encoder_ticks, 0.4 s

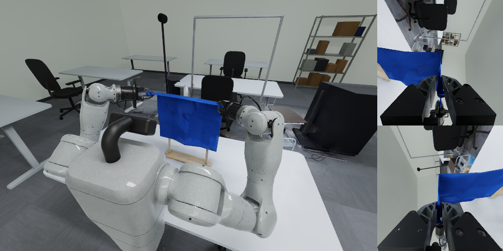R joints -64 -53 111 -125 175 2 -77, 432 -175 475, 70 70 -16, -26 3 -97, 9. L joints 56 -51 -104 -118 -170 3 77, 469 189 473, 73 -66 -20, 25 -2 97, 9. Camera -225 -255 773, 80 27 -53, 32 -95 0
1321,1442,3306,624,4039,2069,1171,9,2687,1471,870,710,109,2084,2924,9

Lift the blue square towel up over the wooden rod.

1376,1458,3248,689,4033,2058,1165,0,2619,1479,938,772,123,2065,2936,0
